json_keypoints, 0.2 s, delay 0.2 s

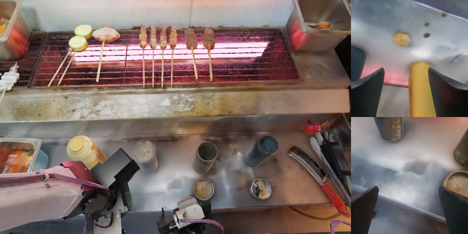R 118 -7 59, 88 33 -34, 35 -94 0, 87. L 158 179 89, 0 1 -100, -33 95 1, 62. Camera 59 9 708, 46 -2 -89, -2 -100 1
{"right": {"points": [12.0, -45.6, 100.3, 99.2, 43.5, 59.2, 136.2, -56.5, 59.1]}, "left": {"points": [157.9, 178.5, 209.0, 144.3, 218.2, 89.3, 171.1, 140.4, 88.7]}}

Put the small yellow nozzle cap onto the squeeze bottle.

{"right": {"points": [12.2, -45.7, 100.1, 99.5, 43.5, 59.1, 136.4, -56.9, 59.0]}, "left": {"points": [161.7, 176.7, 181.2, 146.5, 215.9, 61.6, 174.5, 139.1, 60.8]}}
